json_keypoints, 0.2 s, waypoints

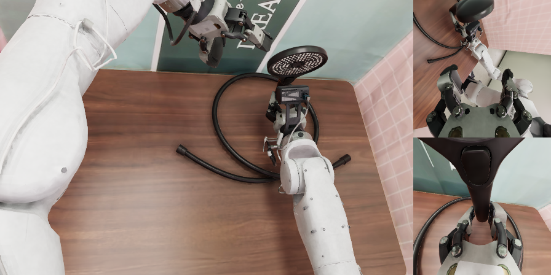R 607 -250 108, 97 -4 -23, 1 -98 19, 32. L 530 -39 379, -20 -79 -58, -31 -51 80, 90. Camera 159 192 871, 38 -27 -89, -11 -96 25
{"right": {"points": [490.3, -245.3, 134.9, 606.9, -224.3, 102.8, 607.3, -275.4, 112.8]}, "left": {"points": [554.4, 55.2, 449.2, 513.4, -67.5, 423.2, 547.5, -11.1, 335.3]}}

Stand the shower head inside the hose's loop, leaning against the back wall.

{"right": {"points": [528.5, -246.4, 120.3, 643.1, -240.9, 84.0, 643.1, -260.7, 86.5]}, "left": {"points": [566.1, 72.0, 446.2, 530.5, -52.6, 421.1, 563.0, 4.5, 332.7]}}
